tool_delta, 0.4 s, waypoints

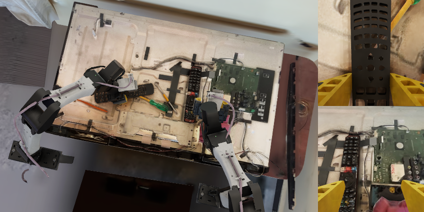R 206 1347 264, 10 69 71, 99 -1 -13, 79. L -152 1454 325, 41 91 -4, 16 -12 -98, 49. Camera 1471, 0 98 18, 100 0 0

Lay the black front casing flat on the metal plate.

R500500500500500500501 L510503480500500500492
